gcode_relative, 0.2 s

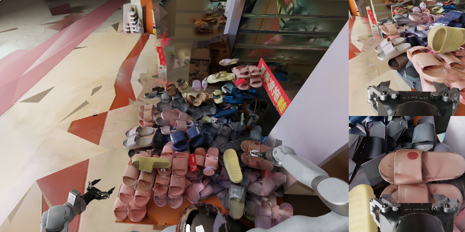R 551 -474 265, 48 1 -88, -21 -97 -13, 98. L 305 458 303, 76 -32 -57, -39 -92 -1, 102. Camera -59 70 1263, 69 2 -72, 5 -100 1

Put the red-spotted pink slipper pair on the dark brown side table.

T1 G91 G1 X6.4 Y0.3 Z-11.1 A0.0 B0.0 C0.0 S97.9
